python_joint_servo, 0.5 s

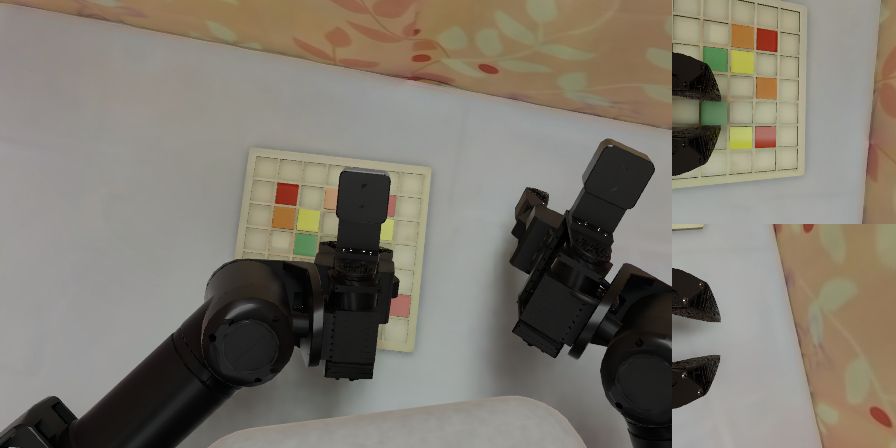R joints 3 -21 17 -121 -75 47 -75, 401 -191 67, 52 -16 -84, -31 -95 -1, 33. L joints -2 13 -37 -113 75 47 80, 328 26 23, 42 1 -91, 2 -100 0, 24. Camera 169 27 1013, 18 3 -98, 14 -99 0
right.servo_j([0.061, -0.370, 0.293, -2.120, -1.315, 0.812, -1.306])
right.gripper.move(0.033)
left.servo_j([-0.029, 0.231, -0.644, -1.965, 1.313, 0.827, 1.398])
left.gripper.move(0.024)

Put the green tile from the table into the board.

right.gripper.move(0.034)
left.servo_j([-0.027, 0.236, -0.648, -1.960, 1.305, 0.821, 1.389])
left.gripper.move(0.016)
